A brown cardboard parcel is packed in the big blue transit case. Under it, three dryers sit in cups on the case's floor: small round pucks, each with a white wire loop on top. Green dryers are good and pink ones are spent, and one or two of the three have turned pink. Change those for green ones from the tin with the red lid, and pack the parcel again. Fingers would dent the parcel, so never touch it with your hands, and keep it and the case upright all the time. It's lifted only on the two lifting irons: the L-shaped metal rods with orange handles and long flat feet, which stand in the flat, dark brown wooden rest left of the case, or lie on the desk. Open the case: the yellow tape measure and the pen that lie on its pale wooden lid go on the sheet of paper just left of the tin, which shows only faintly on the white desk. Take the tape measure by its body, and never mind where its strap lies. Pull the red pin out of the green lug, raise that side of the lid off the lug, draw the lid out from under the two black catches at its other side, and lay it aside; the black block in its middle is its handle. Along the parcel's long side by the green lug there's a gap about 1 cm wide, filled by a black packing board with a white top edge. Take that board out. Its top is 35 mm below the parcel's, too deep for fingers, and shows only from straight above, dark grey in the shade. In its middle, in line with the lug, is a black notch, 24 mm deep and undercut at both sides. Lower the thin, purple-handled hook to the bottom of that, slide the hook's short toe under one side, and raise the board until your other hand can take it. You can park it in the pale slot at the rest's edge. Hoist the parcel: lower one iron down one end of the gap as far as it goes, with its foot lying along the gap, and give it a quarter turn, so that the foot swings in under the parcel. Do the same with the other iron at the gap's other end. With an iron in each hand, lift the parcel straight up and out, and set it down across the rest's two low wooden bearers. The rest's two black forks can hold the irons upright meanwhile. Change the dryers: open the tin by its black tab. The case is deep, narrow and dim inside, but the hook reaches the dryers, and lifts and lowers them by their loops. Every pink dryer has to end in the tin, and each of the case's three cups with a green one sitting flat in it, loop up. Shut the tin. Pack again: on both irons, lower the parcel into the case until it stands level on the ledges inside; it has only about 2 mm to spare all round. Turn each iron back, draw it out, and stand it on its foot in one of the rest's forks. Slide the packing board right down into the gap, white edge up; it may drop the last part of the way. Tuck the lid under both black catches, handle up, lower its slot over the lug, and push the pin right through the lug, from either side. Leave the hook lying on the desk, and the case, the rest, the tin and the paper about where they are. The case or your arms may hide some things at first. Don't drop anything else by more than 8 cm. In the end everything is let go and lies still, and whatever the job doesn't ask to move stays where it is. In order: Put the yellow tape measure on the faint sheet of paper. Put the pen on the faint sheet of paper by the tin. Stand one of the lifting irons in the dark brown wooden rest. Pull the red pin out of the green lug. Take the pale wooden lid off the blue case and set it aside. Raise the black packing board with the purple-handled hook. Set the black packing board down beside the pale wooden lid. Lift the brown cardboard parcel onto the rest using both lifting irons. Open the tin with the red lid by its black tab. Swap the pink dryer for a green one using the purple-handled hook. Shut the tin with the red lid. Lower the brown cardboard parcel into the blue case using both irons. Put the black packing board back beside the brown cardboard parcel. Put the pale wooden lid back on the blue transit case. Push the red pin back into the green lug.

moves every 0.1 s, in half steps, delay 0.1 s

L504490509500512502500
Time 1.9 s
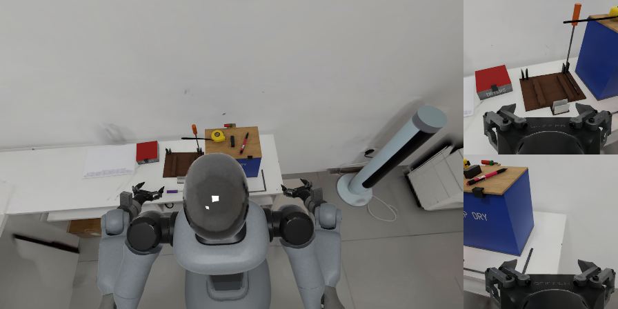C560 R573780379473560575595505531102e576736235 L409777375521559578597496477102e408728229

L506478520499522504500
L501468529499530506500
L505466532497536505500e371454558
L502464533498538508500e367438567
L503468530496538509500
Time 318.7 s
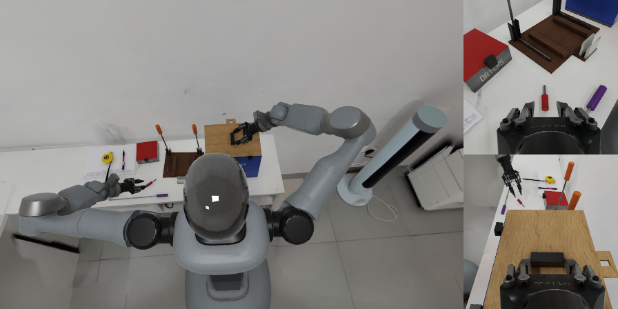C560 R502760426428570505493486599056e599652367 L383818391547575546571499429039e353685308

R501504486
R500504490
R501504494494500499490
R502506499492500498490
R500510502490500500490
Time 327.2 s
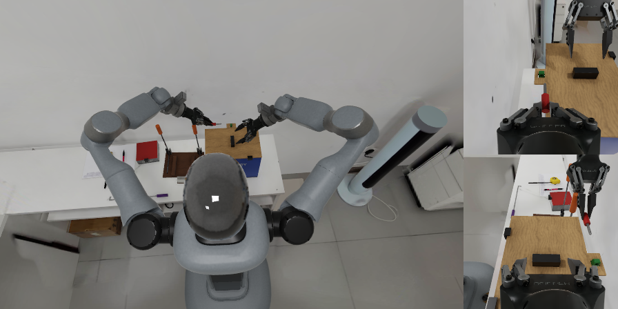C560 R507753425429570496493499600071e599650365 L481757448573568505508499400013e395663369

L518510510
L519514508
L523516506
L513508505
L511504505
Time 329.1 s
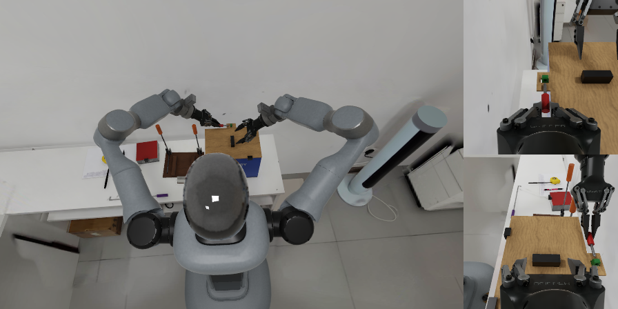C560 R507753425429570496493499600071e599650365 L488762450573568506508500400013e401667374

L515500499
L515500499500500498490
L516502500
L520502501
L522500501
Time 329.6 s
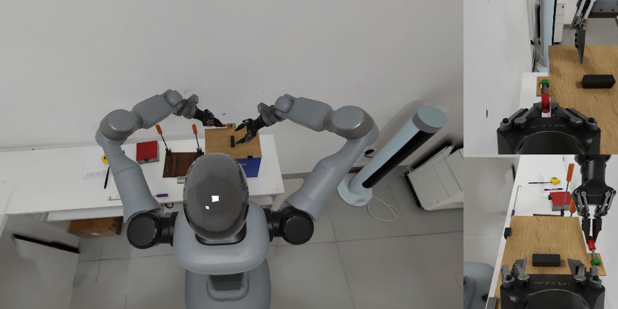C560 R507753425429570496493499600071e599650365 L492762450574567505508500400013e402667375

L516500502
L512502503
L510500502
L510500502
L510500502
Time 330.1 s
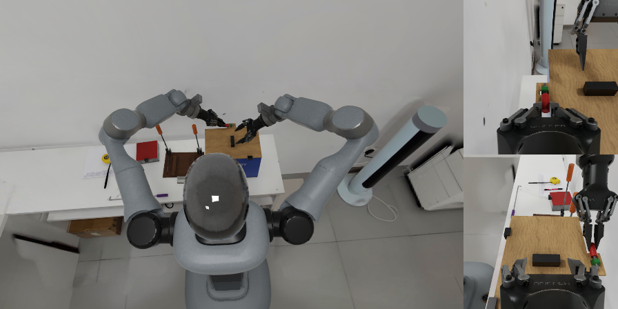C560 R507753425429570496493499600071e599650365 L496762450574567505508500400013e404668376

L512500501
L506500501
hold
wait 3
L502500500500500500521
L502500500500500500521
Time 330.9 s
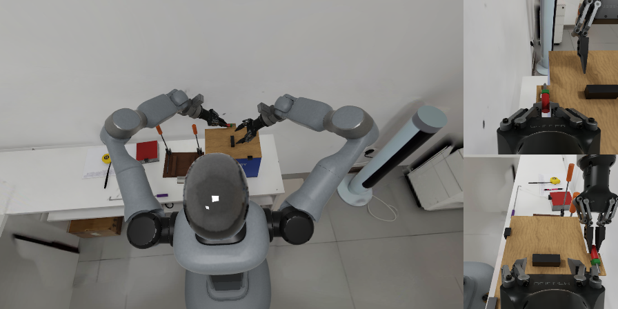C560 R507753425429570496493499600071e599650365 L497762451574567506508500400015e405668376

L500500498500500500518
L498502500500500500506
hold
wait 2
L492488500
L488474499
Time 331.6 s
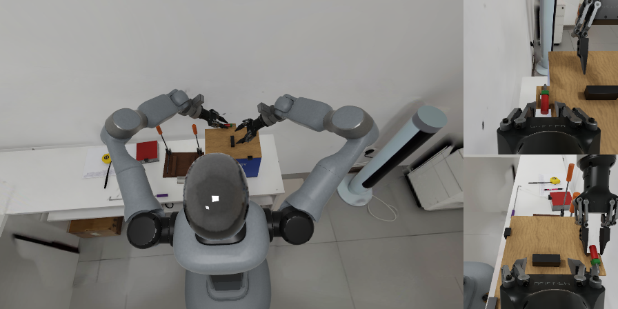C560 R507753425429570496493499600071e599650365 L498762450574567505508500400033e405667375

L482458500
L480452497
L482456500
L484464498
L490482498
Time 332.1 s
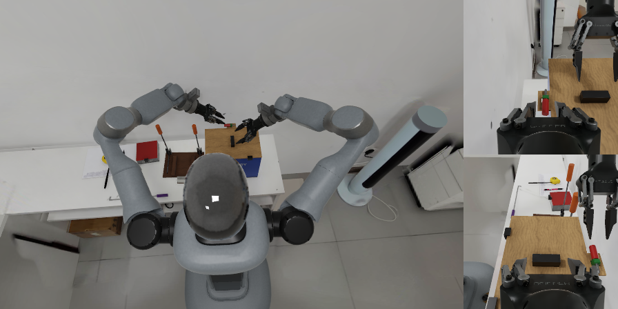C560 R507753425429570496493499600071e599650365 L493751450574567506508500400033e402662373

L496494499
hold
hold
hold
hold
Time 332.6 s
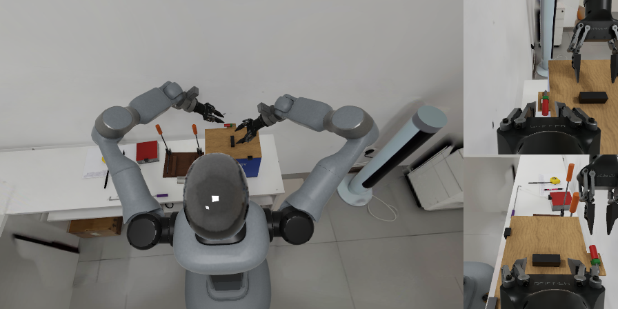C560 R507753425429570496493499600071e599650365 L493750451574567506508500400033e402662372

hold
hold
hold
hold
hold
